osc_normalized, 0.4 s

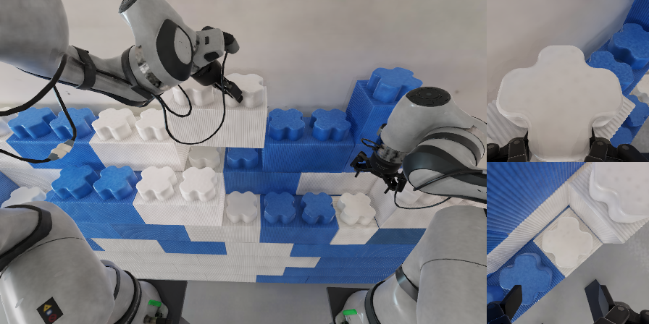R 357 -373 998, 13 -11 -99, -65 -76 0, 89. L 518 65 1211, 39 -46 -80, -72 -69 4, 57. Camera -106 2 1603, 67 4 -74, 4 -100 -2

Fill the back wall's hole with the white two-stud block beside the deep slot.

[0.000, 0.000, 0.000, 0.000, 0.000, 0.000, -1.00, -0.002, 0.006, -0.026, 0.000, 0.000, 0.000, 0.64]
